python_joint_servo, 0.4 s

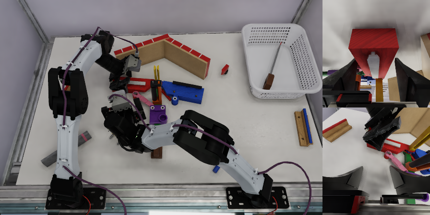R joints 67 132 82 24 52 16, 331 155 41, 94 20 -26, 23 -97 9, 89. L joints -9 139 120 -69 39 88, 457 151 32, -7 -63 -77, 99 -13 1, 79. Camera -177 -14 929, 50 3 -87, 0 -100 -3
right.servo_j([1.172, 2.306, 1.425, 0.425, 0.914, 0.281])
right.gripper.move(0.089)
left.servo_j([-0.160, 2.433, 2.087, -1.200, 0.687, 1.532])
left.gripper.move(0.079)

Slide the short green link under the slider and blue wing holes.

left.servo_j([-0.165, 2.430, 2.075, -1.185, 0.687, 1.513])
left.gripper.move(0.080)
